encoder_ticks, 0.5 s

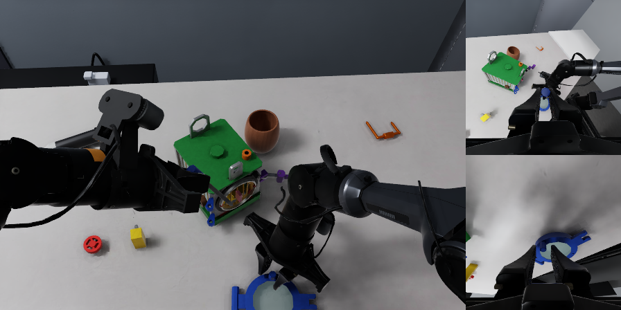R joints 38 111 -62 25 53 63, 229 -68 35, -22 24 -95, -76 -65 1, 28. L joints -36 77 -67 -40 49 21, 266 47 289, 35 -71 -61, -62 -66 42, 14. Camera -8 16 719, 59 -4 -81, -6 -100 0
2485,3309,1346,2337,2648,2763,28,1643,2921,1286,1597,2601,2290,14

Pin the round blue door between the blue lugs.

2483,3312,1356,2355,2637,2744,29,1643,2921,1286,1597,2601,2290,0
